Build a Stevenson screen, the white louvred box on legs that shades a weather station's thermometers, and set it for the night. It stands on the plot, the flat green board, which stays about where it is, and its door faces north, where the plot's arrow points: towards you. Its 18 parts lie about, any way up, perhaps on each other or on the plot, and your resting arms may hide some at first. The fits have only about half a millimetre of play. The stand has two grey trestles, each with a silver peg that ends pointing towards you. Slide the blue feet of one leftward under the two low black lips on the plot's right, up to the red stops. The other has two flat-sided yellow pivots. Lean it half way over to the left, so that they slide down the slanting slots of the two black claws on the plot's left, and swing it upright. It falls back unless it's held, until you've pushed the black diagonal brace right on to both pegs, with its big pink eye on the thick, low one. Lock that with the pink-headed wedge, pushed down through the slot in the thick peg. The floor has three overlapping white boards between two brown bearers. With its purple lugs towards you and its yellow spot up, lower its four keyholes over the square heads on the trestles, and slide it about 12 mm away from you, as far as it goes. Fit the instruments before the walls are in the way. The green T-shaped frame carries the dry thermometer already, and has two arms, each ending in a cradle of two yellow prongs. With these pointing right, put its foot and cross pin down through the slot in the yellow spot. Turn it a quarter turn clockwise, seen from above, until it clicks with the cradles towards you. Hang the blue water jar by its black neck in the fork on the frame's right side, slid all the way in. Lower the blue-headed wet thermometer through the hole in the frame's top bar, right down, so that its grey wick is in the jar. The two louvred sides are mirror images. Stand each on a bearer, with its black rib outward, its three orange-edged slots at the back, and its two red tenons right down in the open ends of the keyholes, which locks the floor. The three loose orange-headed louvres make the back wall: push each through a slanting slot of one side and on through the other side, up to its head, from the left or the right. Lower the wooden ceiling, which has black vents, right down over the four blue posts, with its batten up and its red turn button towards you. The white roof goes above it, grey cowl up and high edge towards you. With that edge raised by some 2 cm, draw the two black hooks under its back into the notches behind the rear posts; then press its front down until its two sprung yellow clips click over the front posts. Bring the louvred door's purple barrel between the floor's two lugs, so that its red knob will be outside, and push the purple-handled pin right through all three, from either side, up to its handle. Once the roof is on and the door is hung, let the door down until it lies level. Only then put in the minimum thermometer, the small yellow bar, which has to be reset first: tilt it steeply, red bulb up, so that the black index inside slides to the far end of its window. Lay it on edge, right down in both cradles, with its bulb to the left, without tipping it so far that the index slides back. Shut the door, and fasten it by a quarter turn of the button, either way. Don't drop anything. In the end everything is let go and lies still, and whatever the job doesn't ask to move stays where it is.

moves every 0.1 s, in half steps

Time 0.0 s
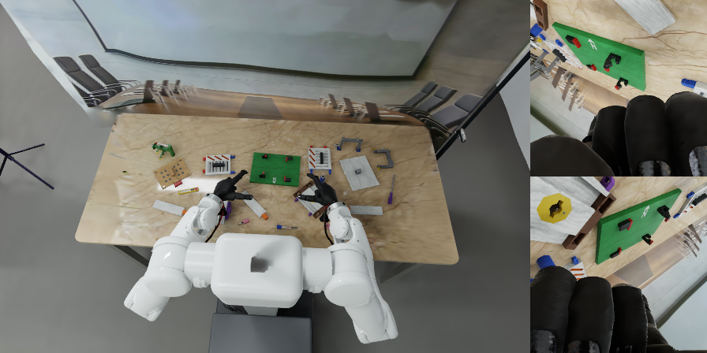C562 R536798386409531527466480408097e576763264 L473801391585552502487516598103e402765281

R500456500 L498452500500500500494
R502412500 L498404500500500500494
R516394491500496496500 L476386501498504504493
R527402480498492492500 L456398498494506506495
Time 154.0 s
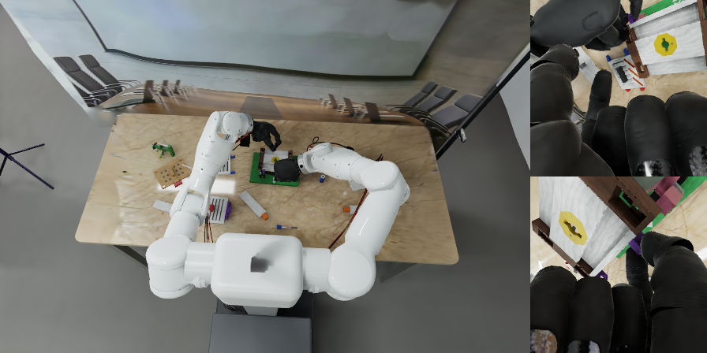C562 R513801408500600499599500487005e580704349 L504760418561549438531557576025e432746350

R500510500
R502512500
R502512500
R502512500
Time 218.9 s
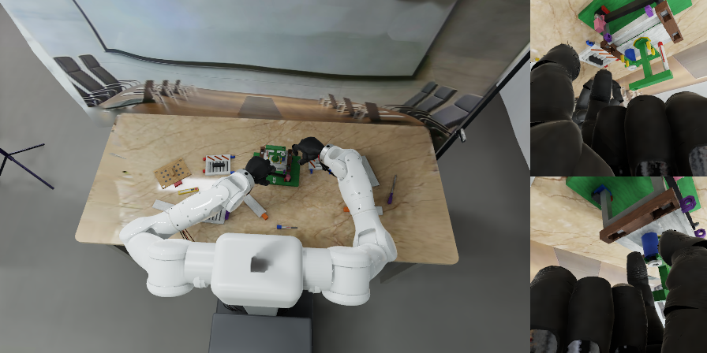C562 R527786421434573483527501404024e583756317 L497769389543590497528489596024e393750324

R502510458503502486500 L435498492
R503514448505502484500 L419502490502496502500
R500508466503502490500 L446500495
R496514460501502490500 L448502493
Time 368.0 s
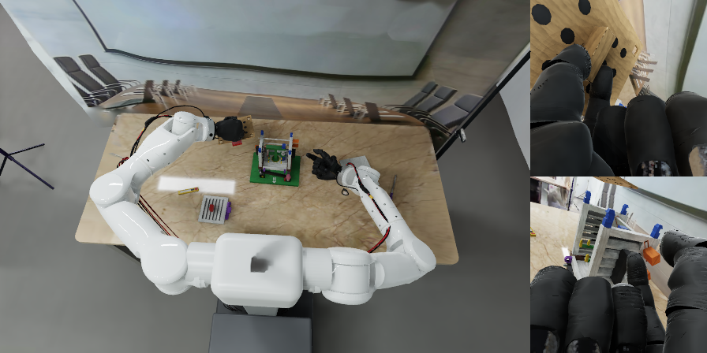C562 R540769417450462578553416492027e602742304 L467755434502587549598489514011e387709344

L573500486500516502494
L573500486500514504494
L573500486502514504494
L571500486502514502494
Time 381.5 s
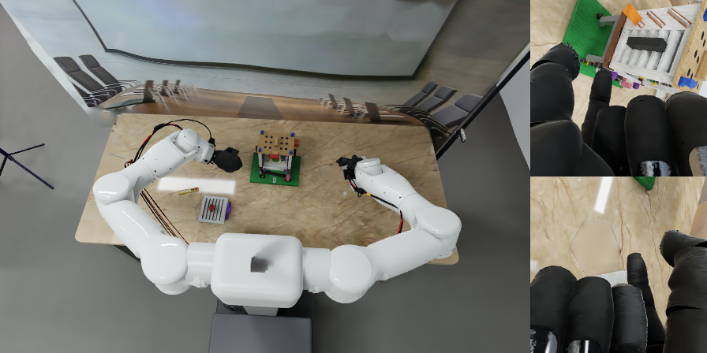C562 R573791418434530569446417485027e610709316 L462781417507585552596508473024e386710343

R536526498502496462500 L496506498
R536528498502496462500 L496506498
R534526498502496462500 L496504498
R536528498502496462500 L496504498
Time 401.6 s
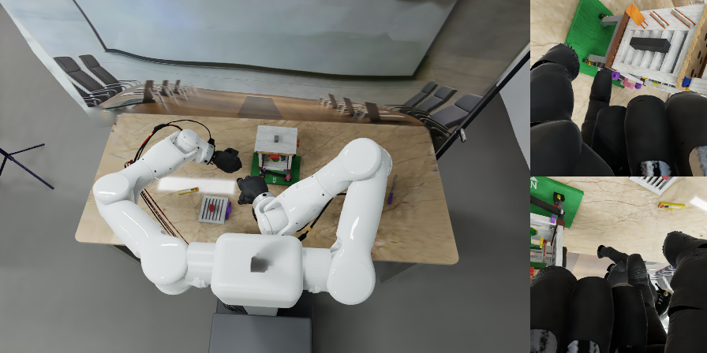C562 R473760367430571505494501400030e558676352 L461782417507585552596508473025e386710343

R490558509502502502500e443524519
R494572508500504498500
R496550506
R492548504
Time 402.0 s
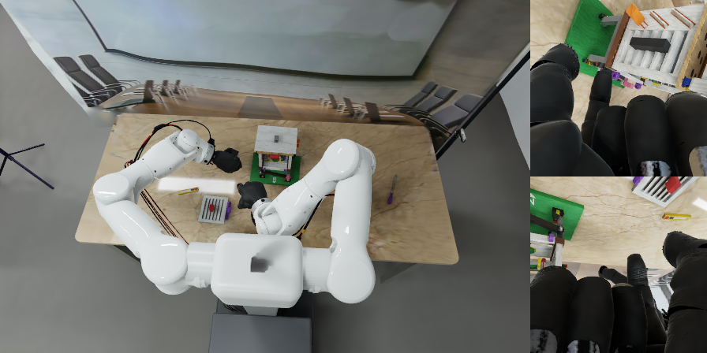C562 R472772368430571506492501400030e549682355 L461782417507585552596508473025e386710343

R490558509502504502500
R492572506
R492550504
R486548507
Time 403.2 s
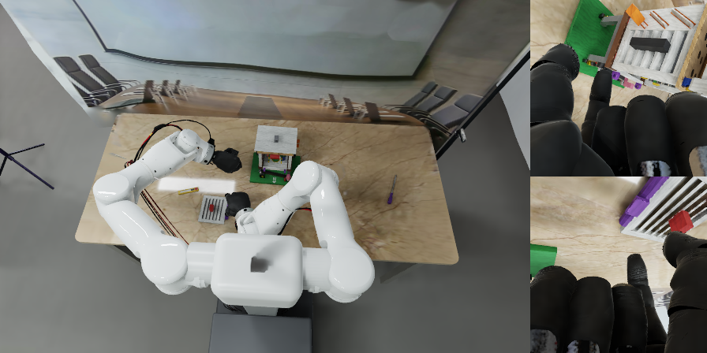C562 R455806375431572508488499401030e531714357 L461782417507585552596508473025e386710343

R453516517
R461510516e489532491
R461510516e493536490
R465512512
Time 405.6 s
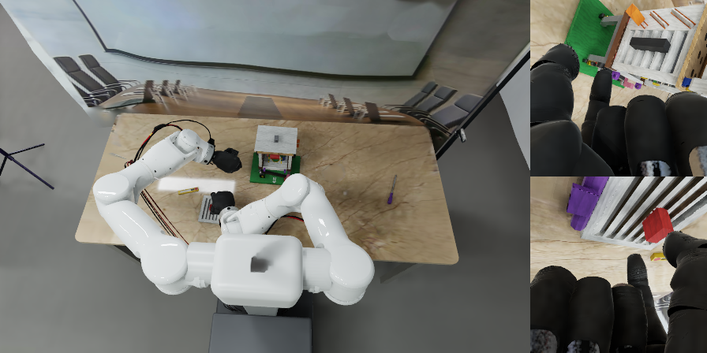C562 R440813379430571508488500401030e523725352 L461782417507585552596508473025e386710343

R498496502
hold
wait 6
R492526502
R484552505
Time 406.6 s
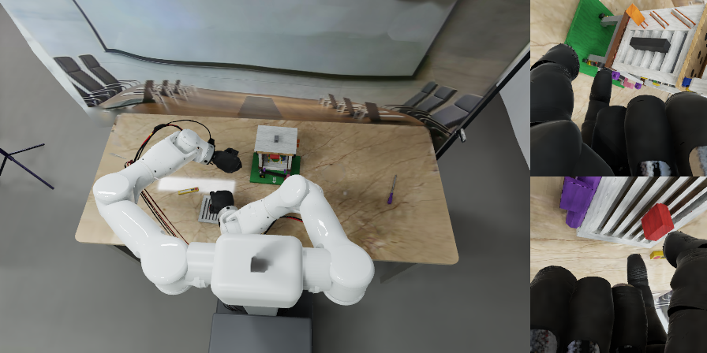C562 R439815380430571509488500401030e522727351 L461782417507585552596508473025e386710343

R488554499
R494540498e499540482
R494520500e507532488
R496512498
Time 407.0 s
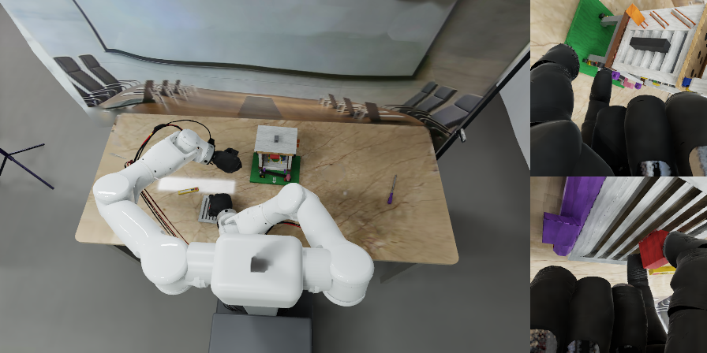C562 R437821380430571509488501401030e521733348 L461782417507585552596508473025e386710343

R490502501498502502493
R490500501498500502493
R492500496498500500474
R496500498500500500476
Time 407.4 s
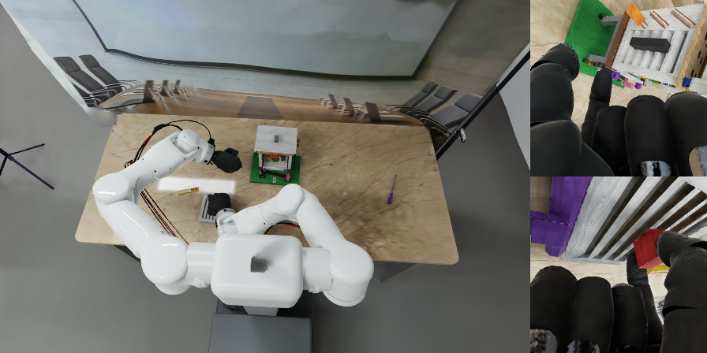C562 R435821381430571509488500401023e520733348 L461782417507585552596508473025e386710343

R498502498500500500482
R500502498500500500482
R500502498500500500482
R500484498
R500468498
R500456502e523484515
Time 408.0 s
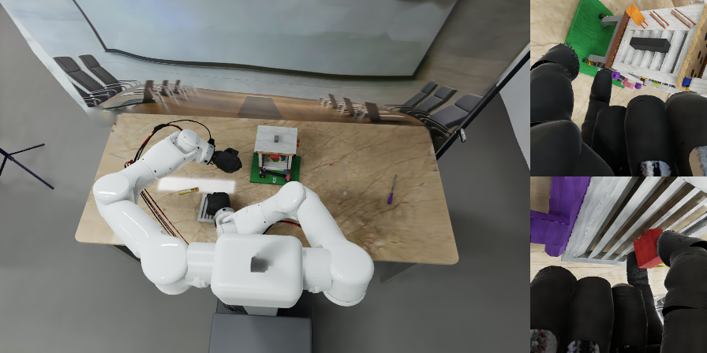C562 R435817380430571509488500401023e521731349 L461782417507585552596508473025e386710343

R500456502e523484515
R500476500
R498492500
hold
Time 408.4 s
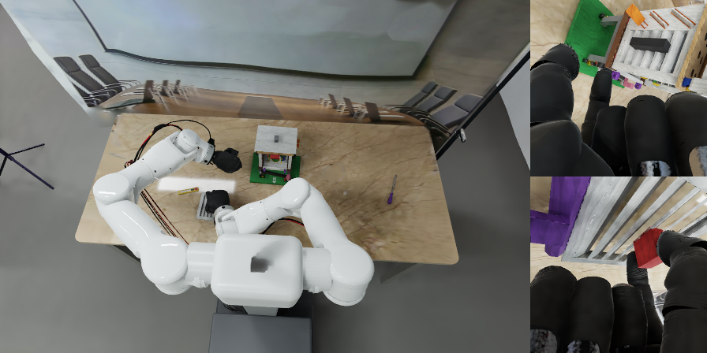C562 R435813380430570509488500401023e524731350 L461782417507585552596508473025e386710343

hold
Re520522497
Re538544490
R504506496e543558482
R502506494e539560476
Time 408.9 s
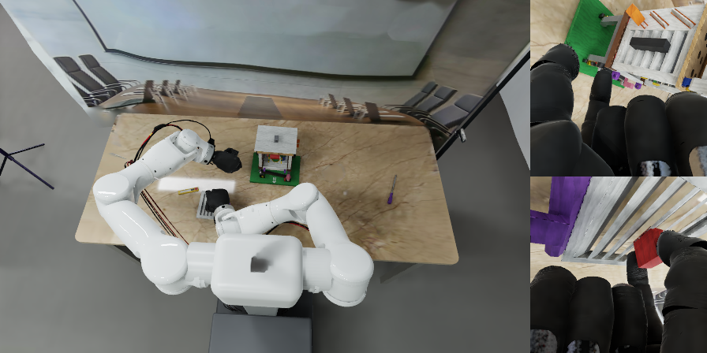C562 R435812381430571510489502401022e529737349 L461782417507585552596508473025e386710343

R502506494494502500490e527544478
R502506494
R500504496
R500504496
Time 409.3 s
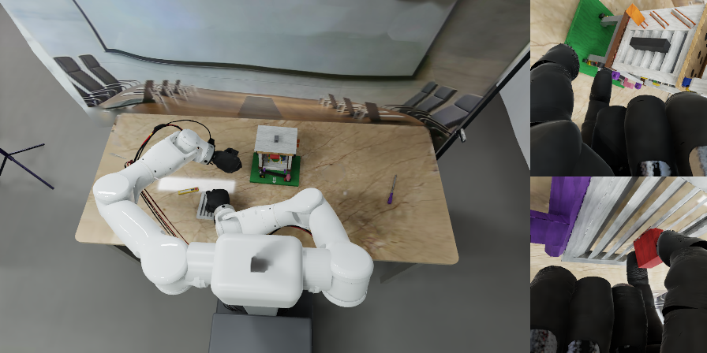C562 R435812381430571509488500401022e533742346 L461782417507585552596508473025e386710343

R500504496
hold
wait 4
R528492504501500510490 L505482476503502490500
R555484511501502520490 L511466451505504482500
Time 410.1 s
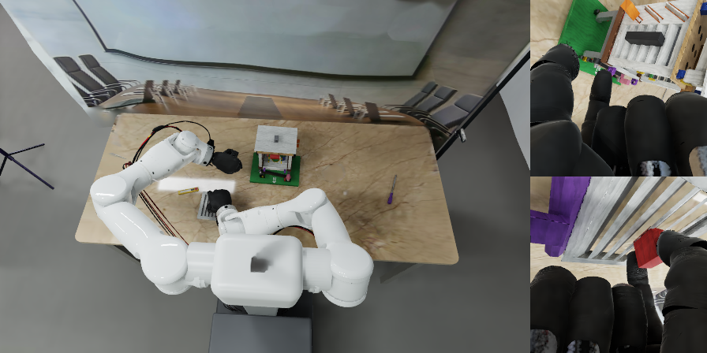C562 R438811381426567509488499401022e537743347 L462779414511584553596505472025e384710341

R565486512501504520490 L511464445503502480500
R560480507503502520490 L511464445503502478500
R562476505503500522490e570484506 L511462443505504478500
R560478507503502520490e564480504 L509464445503502480500
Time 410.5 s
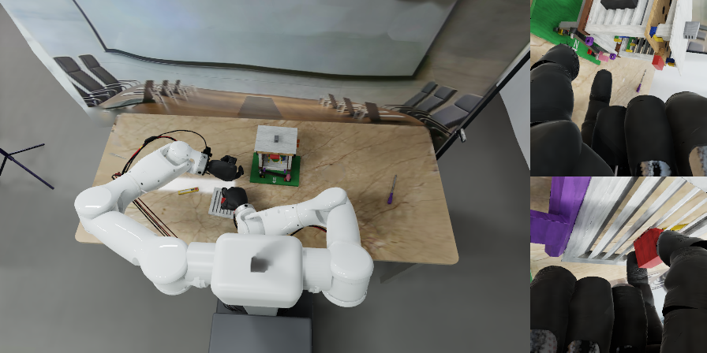C562 R451807383417555511486499401022e553742347 L465772402525580555595491470025e376709332

R562474507505502518490 L511462445503502480500
R564472504505502520490 L511462445505502478500
R566472506507502518490 L511464445505502478500
R566470502507502516490 L511468445503502478500
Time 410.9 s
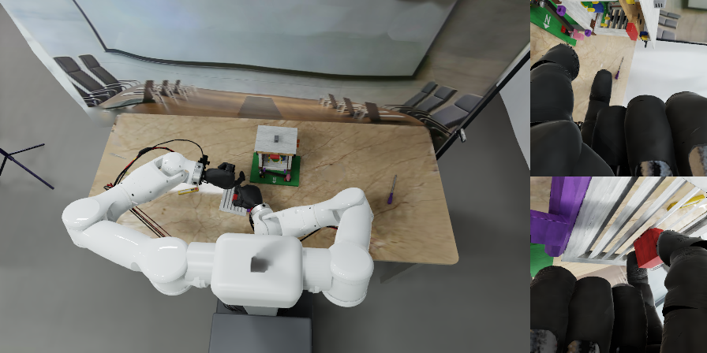C562 R464802384410542514485501401022e566739345 L468764392538572557592477468025e371709323

R564468500507500516490 L513470445503502478500
R560468501507500516490 L513474447503502480500
R562466501509502516490 L515486453501500478500
R562462497511502515490 L516498457501498476500
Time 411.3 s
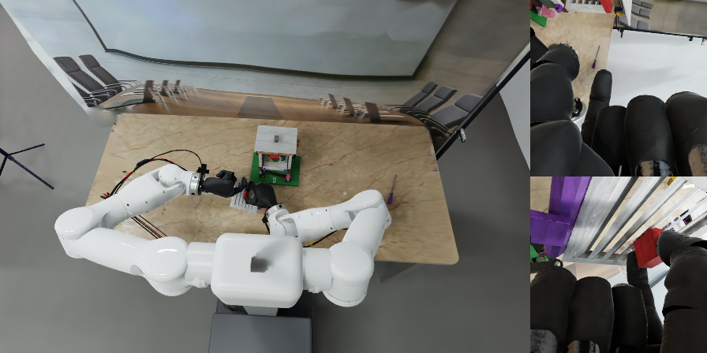C562 R476795384406530517484505401022e578736341 L471759382550563559586463466025e369709316

R560466497509502514490 L516508459501498478500
R558464497509500512490 L514514467499498480500
R560460495511500513490 L517520473497498482500
R560460495511500513490e554484461 L517522475497496482500
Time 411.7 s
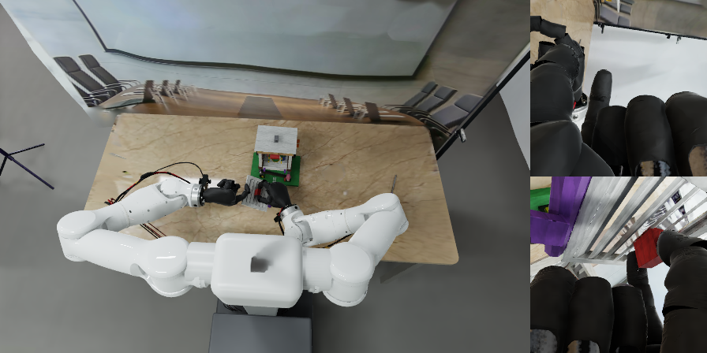C562 R488787383404519518484511402022e589731336 L474760376558554561581450468025e369712316

R560462493511500511490e554484457 L519528477499496480500
R560460493511500511490 L519534479499496480500
R556458491511500511490 L521538479497496482500
R534476496506500506490 L513526485497498490500
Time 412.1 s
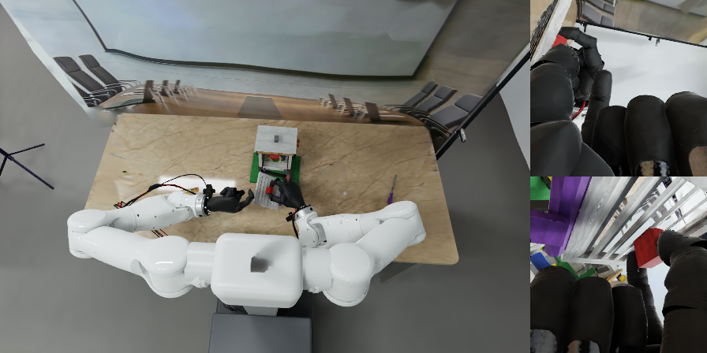C562 R499779381402511519483517403022e597728329 L477765372563546563574440470025e371717319

R512492499 L515530485497498486496
R500496498e507508486 L519534487499496480500
Re509510483 L521542481495496482500
L513526487497498490500
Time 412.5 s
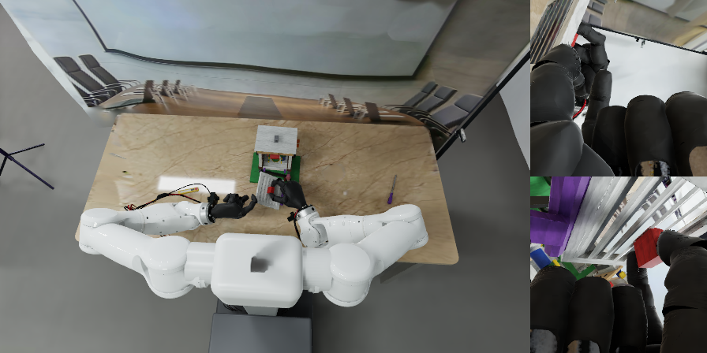C562 R500779381402510519483518403022e599728327 L481771370566539564567431472024e374723323

L511522489498498492500
L510518493499498490500
L512520491498498492500e512538491
L510518491500498492500e507538486
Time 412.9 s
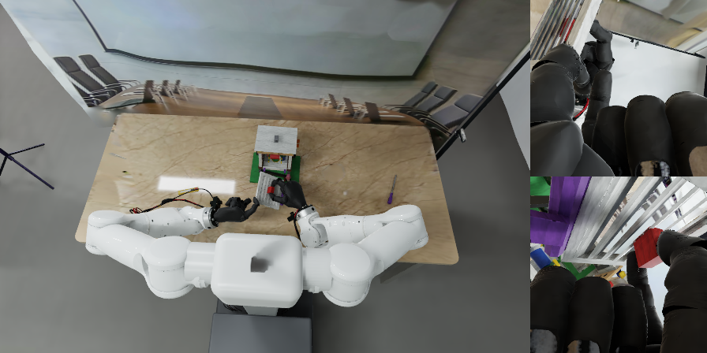C562 R500779381402510519483518403022e599728326 L482774369567535565563427473024e376728323

Re505508488 L508514494500498492500
Re505508486 L510516493498498492500
L510512495500498492500
L508512494e507528486
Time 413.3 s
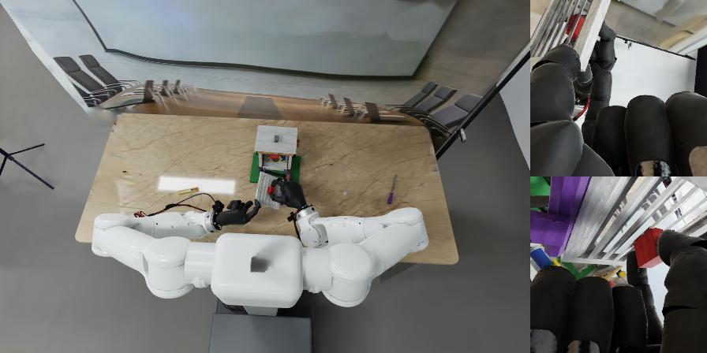C562 R500779381402510519483518403022e600729325 L484776368568532566560424474024e378733323

L504506498e503520484
hold
hold
hold
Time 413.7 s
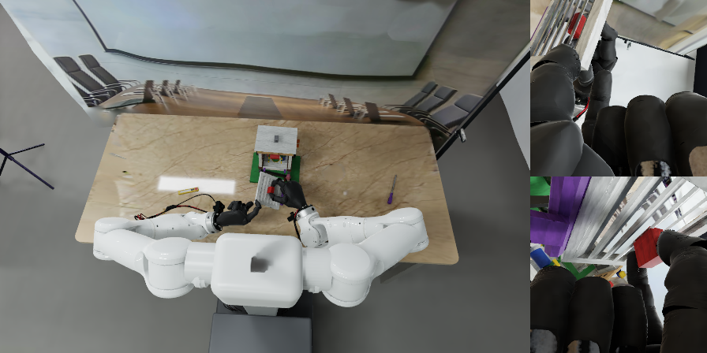C562 R500779381402510519483518403022e600729325 L484777367568531566560424475024e379735321

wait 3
L509500518
L514500531502500498500
L512496527
L509498524e510520495
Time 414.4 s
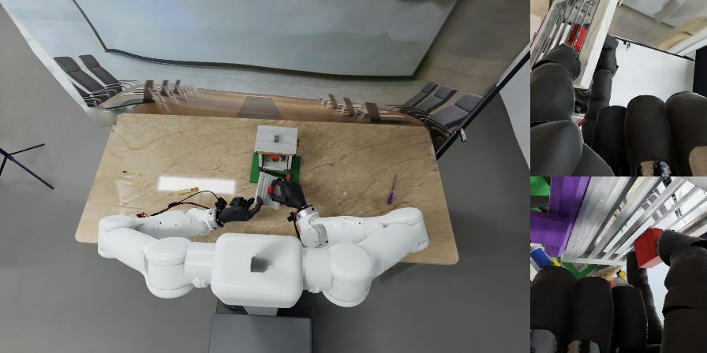C562 R500779381402510519483518403022e600729325 L486777372568531566559424474024e381737323

L509498522e509524489
L507498522
L507498516502500498500
L507498514
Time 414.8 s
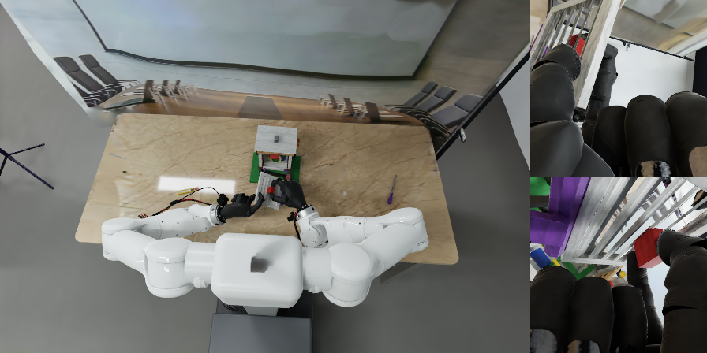C562 R500779381402510519483518403022e600729325 L487777375569530566559424474024e382740322

L509500510502500498495
L508502508502500500495e507520490
L508502504500500500493e507520484
L506504500500498498495
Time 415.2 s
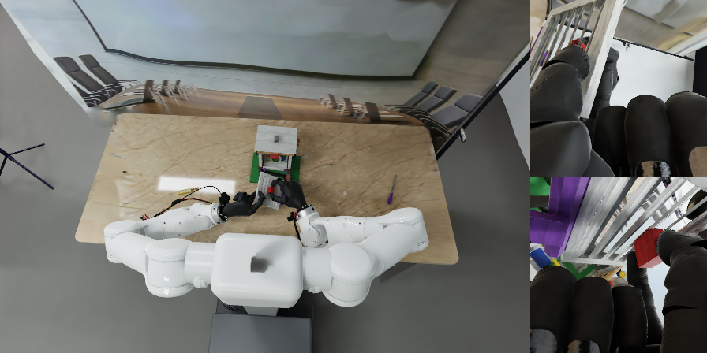C562 R500779381402510519483518403022e600729325 L489778377569529567559424473012e383743321

L506504496500500498489
L502502498500500500491
hold
hold
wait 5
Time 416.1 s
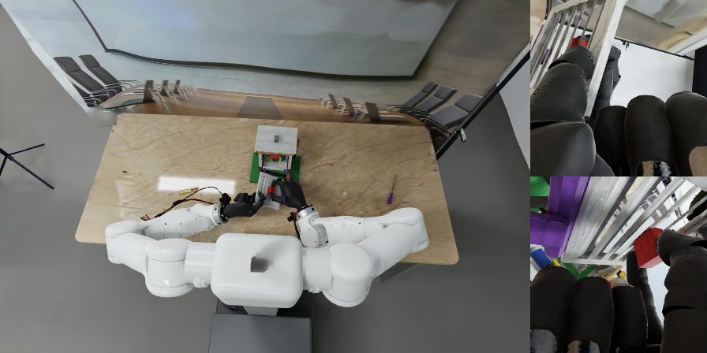C562 R500779381402510519483518403022e600729325 L489778376569529567558424473008e384743321

R502504502500500500514
R504508502
R506512500500500500513
R506514498498500500506
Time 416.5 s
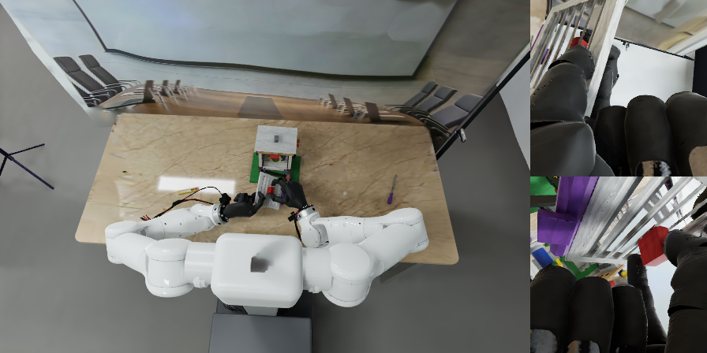C562 R501779381402509519483518403031e600729324 L489778376569529567559424473008e384744320

R516502493 Le501512486
R524492491 Le503514482
R526490493
R514494495 L504498500
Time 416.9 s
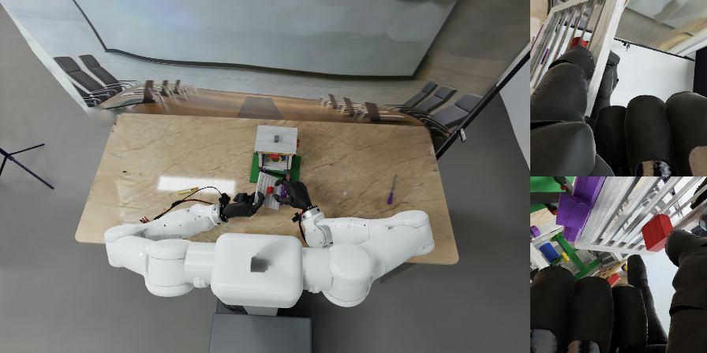C562 R504778380402509519483517403032e602727322 L489778376568530567559424473008e384745318

R512496495e511496481 L504498500
R512496495e513496479 L504498500
R514496497
R512496495 Le503512486
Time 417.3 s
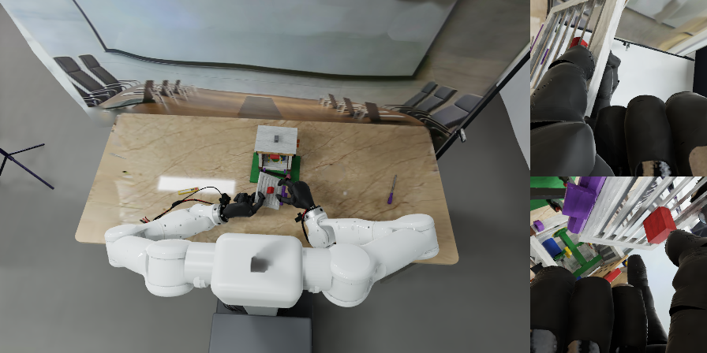C562 R507776380402509519483517403032e605726318 L489778376569529567559424473008e384745318

R512496495 Le503514484
R512494495
R508498496
R504502498
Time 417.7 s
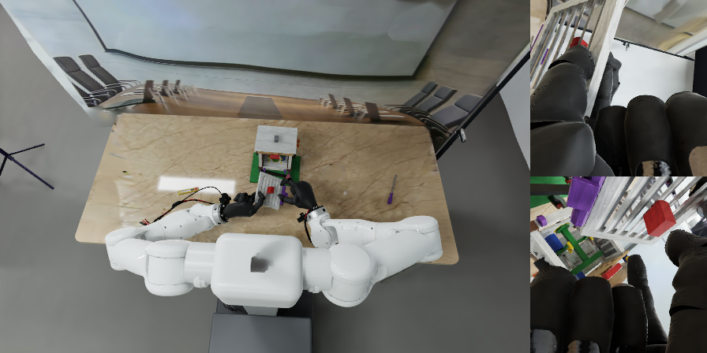C562 R509775379402509519482517403032e606725317 L489778376569529567559424473008e384747317

hold
hold
hold
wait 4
Re507516474
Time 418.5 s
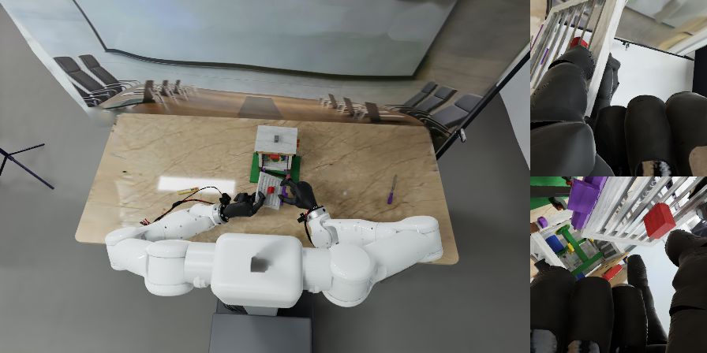C562 R509775379402510518483517403032e606726315 L489778376569529567559424473008e384747317

Re509532449
R504500502e509538439
R504500502e503540438
R504500502e498540436
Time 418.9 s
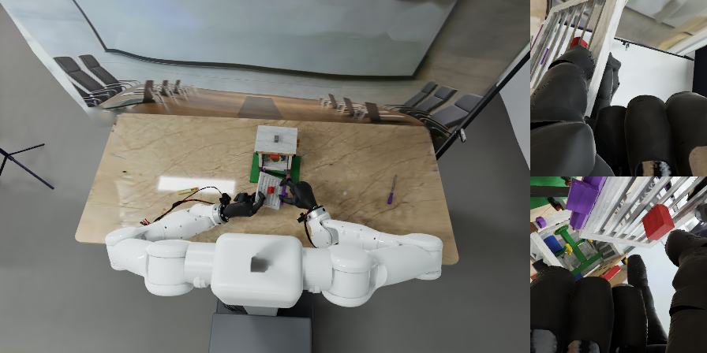C562 R509776379402511518484518403032e607733304 L489778376569529567559424473008e384747317

R504500502e494540436
R504500502e491540438
Re485542439
Re481540439
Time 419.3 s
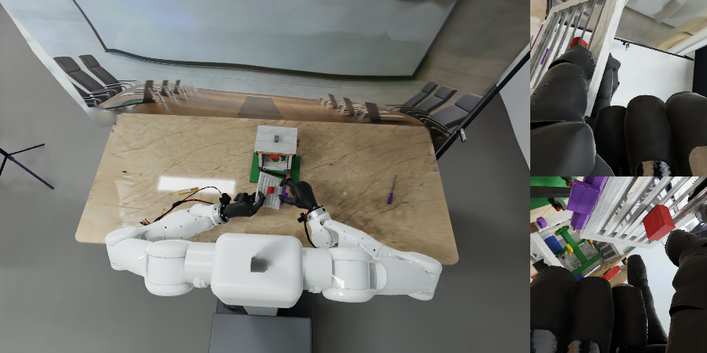C562 R509776379402511518484518403032e605741292 L489778376569529567559424473008e384747317

R504498500e477540439
R504498500e473538441
R504498502e467538444
R504500502e463538444
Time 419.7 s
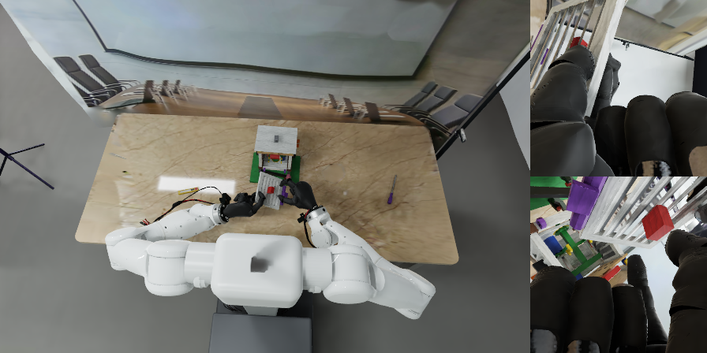C562 R509776379402511518484517403032e599749281 L489778376569529567559424473008e384747317

R504498502e459536446
R506500502e457534448
R506498502e453532452
R506500504e449532455
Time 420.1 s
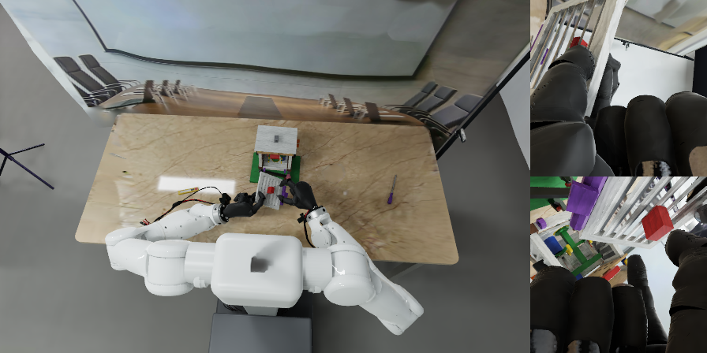C562 R509776378402511518484517403032e590756271 L489778376569529567559424473008e384747317

R504498504e446530457
R506500502e444528461
R506500502e442524463
R506500502e438524465
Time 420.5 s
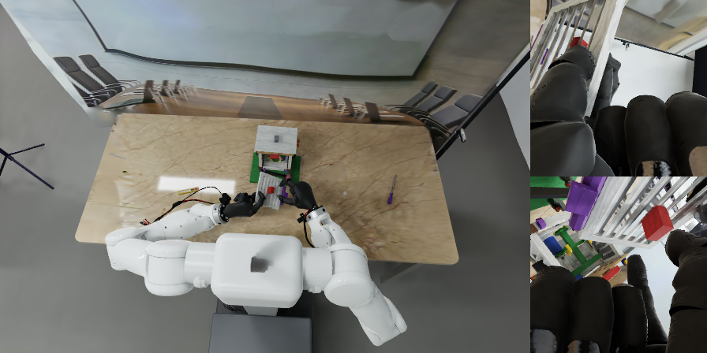C562 R509776379402511518484517403032e579761264 L489778376569529567559424473008e384747317

R506500502e436522469
R506500502e434520474
R506500502
R506500502
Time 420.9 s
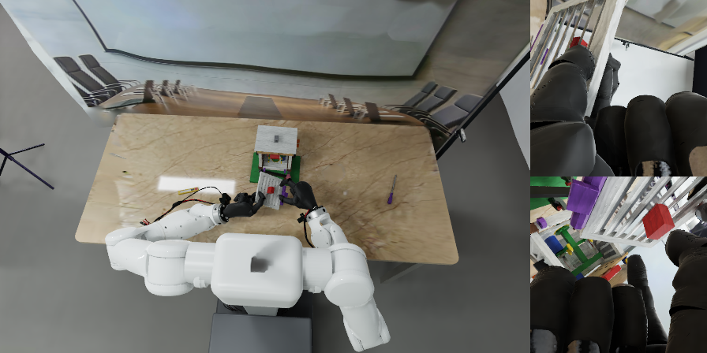C562 R509775379402510519483517403032e569764259 L489778376569529567559424473008e384747317

hold
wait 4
R530502500498510498500
R560506499496520498500
R550506497496518498500
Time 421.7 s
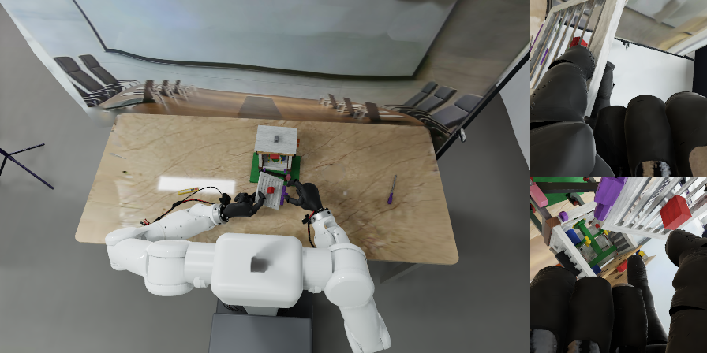C562 R516776379404511527475516404032e569763255 L489778376569529567559424473008e384747316

R548514499494520498500 L500494500488496493497
R560520503494526498500 L502488500477494485497
R552520501494522498500 L504488496481496487497
R552518501494524498500 L504488498481494489497e501510480
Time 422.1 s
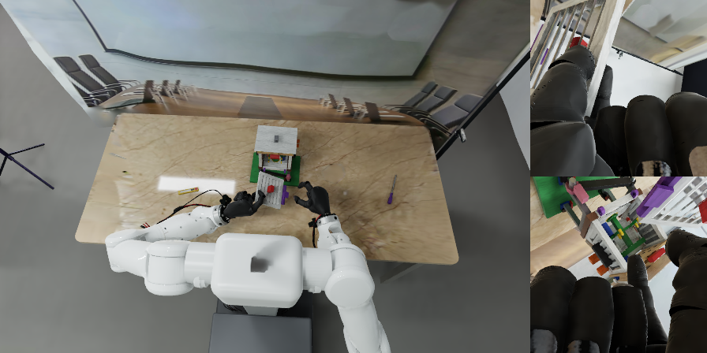C562 R527780379410514541460512409032e567760250 L489777377568532565553417485008e384748315

R562520503492530496500 L504486500477492485497e501512476
R552518501494524498500 L502486498481494487497
R552518501494522498500 L504488498479496487497
R562524503492528496500 L502484500475494485497
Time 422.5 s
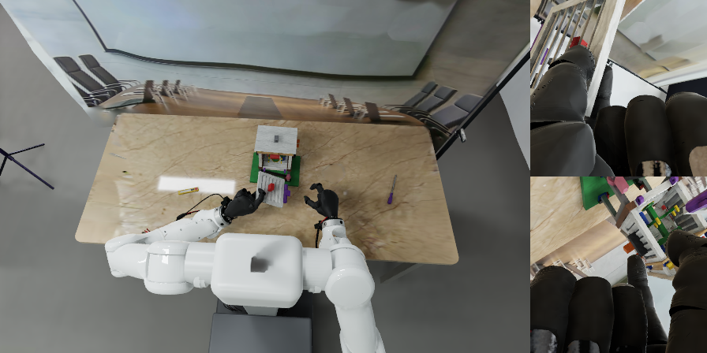C562 R538784379419518556444508417032e563759247 L490774377569536563545411502008e384749312

R552520501494524496500 L502488498481494487497
R550518501494522498500 L502490498481494487497
R562522503494528498500 L502488500475492485497
R552520501494524498500 L504488498481496489497
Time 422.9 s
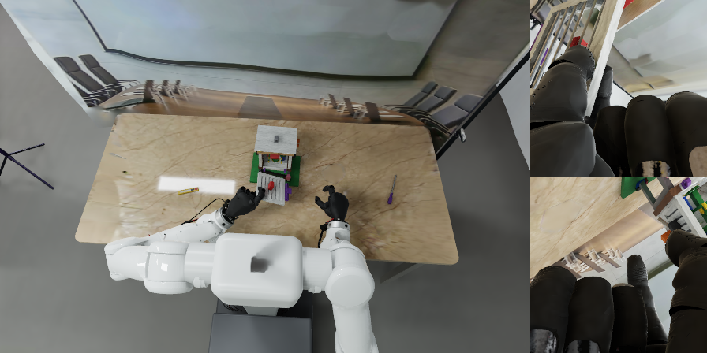C562 R550788380431522569430506428032e558760245 L490772377570539560536408517008e384750309

R552522501494524498500 L504488498481496487497
R562524503494528496500 L500490502475494485497
R552518503494522498500 L502492496479496489497
R550516503494522498500 L502492498481496489497
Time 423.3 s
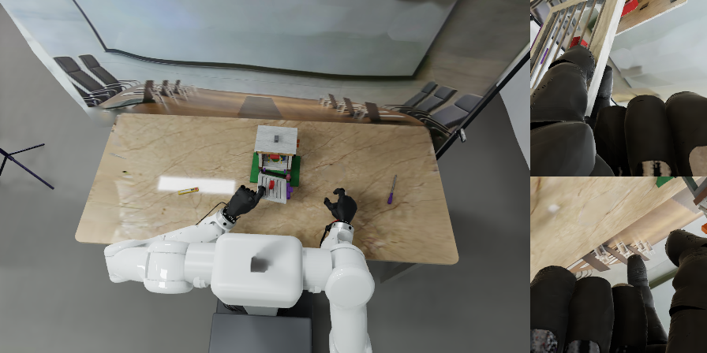C562 R561792380444527578419504441032e554761246 L491770377571541557527409532008e384750308

R562520505494528496500 L502492500475496485497
R550516505496524498500 L502494498479498487497
R552516505496524498496 L502494498481498487497
R562520505494528496500 L502496500475496485497
